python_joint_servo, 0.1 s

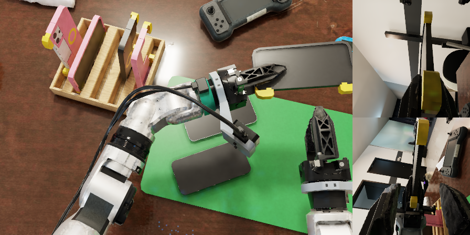R joints -11 7 -24 -33 95 38 -27, 324 -144 204, 97 23 2, 5 -12 -99, 46. L joints -59 8 -3 45 75 -49 2, 393 -80 200, 47 -87 12, 4 -11 -99, 10. Camera 120 25 705, 31 7 -95, 22 -98 0
right.servo_j([-0.184, 0.119, -0.412, -0.578, 1.664, 0.656, -0.467])
right.gripper.move(0.046)
left.servo_j([-1.034, 0.146, -0.061, 0.778, 1.301, -0.854, 0.035])
left.gripper.move(0.010)

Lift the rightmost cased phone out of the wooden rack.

right.servo_j([-0.203, 0.119, -0.410, -0.566, 1.657, 0.651, -0.481])
right.gripper.move(0.038)
left.servo_j([-1.035, 0.146, -0.061, 0.779, 1.300, -0.854, 0.035])
left.gripper.move(0.000)
